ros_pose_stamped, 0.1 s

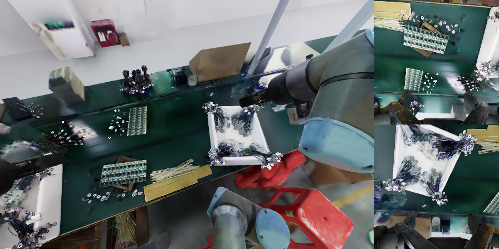R 372 -314 431, 50 -4 -86, 0 100 -4, 88. L 367 314 418, 49 0 -87, -1 100 -1, 88. Camera 151 -2 779, 49 -18 -85, -33 -94 0
right_pose: {position: {x: 0.3717, y: -0.3141, z: 0.4310}, orientation: {x: -0.004, y: 0.965, z: -0.019, w: 0.261}}
right_gripper: {position: 0.0876}
left_pose: {position: {x: 0.3674, y: 0.3135, z: 0.4182}, orientation: {x: -0.009, y: 0.968, z: -0.003, w: 0.252}}
left_gripper: {position: 0.0876}

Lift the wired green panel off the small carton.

left_pose: {position: {x: 0.3725, y: 0.3128, z: 0.4074}, orientation: {x: 0.004, y: 0.973, z: -0.004, w: 0.232}}
